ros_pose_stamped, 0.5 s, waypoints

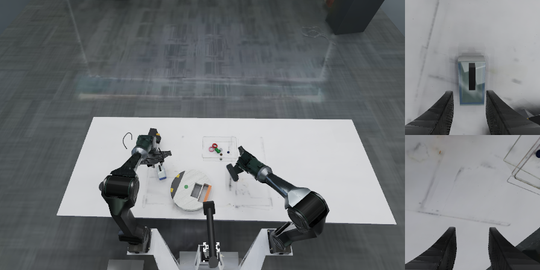R 308 -190 143, 38 -25 -89, 86 45 24, 30. L 326 257 96, 0 0 -100, 33 -94 0, 30. Camera -110 8 1059, 53 2 -85, 1 -100 -2
right_pose: {position: {x: 0.3077, y: -0.1904, z: 0.1425}, orientation: {x: 0.524, y: 0.819, z: 0.000, w: 0.234}}
right_gripper: {position: 0.0300}
left_pose: {position: {x: 0.3264, y: 0.2569, z: 0.0956}, orientation: {x: 0.986, y: 0.170, z: 0.001, w: 0.002}}
left_gripper: {position: 0.0302}

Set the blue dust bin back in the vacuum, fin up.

right_pose: {position: {x: 0.3151, y: -0.2059, z: 0.1482}, orientation: {x: 0.546, y: 0.803, z: 0.018, w: 0.239}}
right_gripper: {position: 0.0303}
left_pose: {position: {x: 0.3266, y: 0.2568, z: 0.0957}, orientation: {x: 0.985, y: 0.170, z: 0.001, w: 0.002}}
left_gripper: {position: 0.0299}
